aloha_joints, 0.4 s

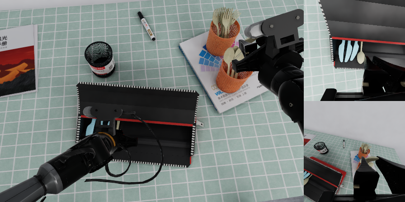R joints 6 67 -69 3 37 -9, 373 -272 319, 82 10 -56, 19 -98 11, 31. L joints -54 87 -56 25 43 -58, 261 63 89, 39 -10 -92, -15 -99 4, 15. Camera 66 -28 785, 38 -3 -92, -11 -99 -1
[-0.947, 1.512, -0.980, 0.444, 0.749, -1.009, 0.15, 0.105, 1.177, -1.200, 0.051, 0.641, -0.158, 0.31]

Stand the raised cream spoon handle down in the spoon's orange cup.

[-0.903, 1.602, -0.907, 0.533, 0.605, -1.023, 0.15, -0.021, 1.389, -1.487, 0.058, 0.967, -0.026, 0.00]
